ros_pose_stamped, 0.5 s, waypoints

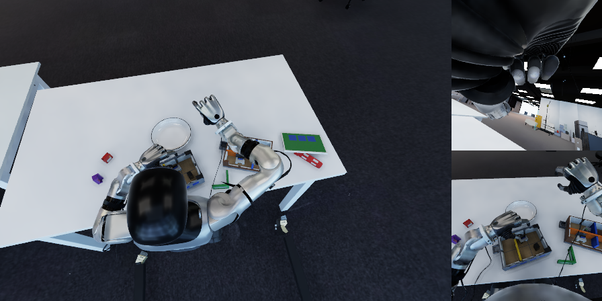R 397 -97 231, 75 37 -55, -39 -41 -82, 28, tips -12 -77 134, -12 -117 132, 0 -81 80, 14 -82 76, 29 -85 72. L 257 28 109, 11 -66 -74, 61 -54 57, 38, tips -8 67 135, -11 118 133, 0 80 79, 14 84 74, 31 84 74. Camera -142 -125 831, 50 -6 -87, -14 -99 0
right_pose: {position: {x: 0.3973, y: -0.0967, z: 0.2308}, orientation: {x: -0.789, y: 0.388, z: -0.291, w: 0.377}}
right_gripper: {position: 0.0277}
right_thumb: {thumb_x: -0.0120, thumb_y: -0.0766, thumb_z: 0.1336}
right_index: {index_x: -0.0123, index_y: -0.1171, index_z: 0.1316}
right_middle: {middle_x: -0.0001, middle_y: -0.0807, middle_z: 0.0800}
right_ring: {ring_x: 0.0142, ring_y: -0.0824, ring_z: 0.0760}
right_little: {little_x: 0.0291, little_y: -0.0846, little_z: 0.0723}
left_pose: {position: {x: 0.2572, y: 0.0278, z: 0.1093}, orientation: {x: 0.875, y: 0.324, z: -0.066, w: 0.352}}
left_gripper: {position: 0.0380}
left_thumb: {thumb_x: -0.0081, thumb_y: 0.0671, thumb_z: 0.1355}
left_index: {index_x: -0.0109, index_y: 0.1179, index_z: 0.1329}
left_middle: {middle_x: -0.0005, middle_y: 0.0802, middle_z: 0.0795}
left_ring: {ring_x: 0.0143, ring_y: 0.0836, ring_z: 0.0741}
left_little: {little_x: 0.0307, little_y: 0.0840, little_z: 0.0744}

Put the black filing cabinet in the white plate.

right_pose: {position: {x: 0.3972, y: -0.0967, z: 0.2307}, orientation: {x: -0.789, y: 0.388, z: -0.291, w: 0.377}}
right_gripper: {position: 0.0309}
right_thumb: {thumb_x: -0.0119, thumb_y: -0.0771, thumb_z: 0.1334}
right_index: {index_x: -0.0122, index_y: -0.1166, index_z: 0.1315}
right_middle: {middle_x: -0.0001, middle_y: -0.0806, middle_z: 0.0801}
left_pose: {position: {x: 0.2227, y: -0.0046, z: 0.0916}, orientation: {x: 0.919, y: 0.270, z: -0.062, w: 0.281}}
left_gripper: {position: 0.0355}
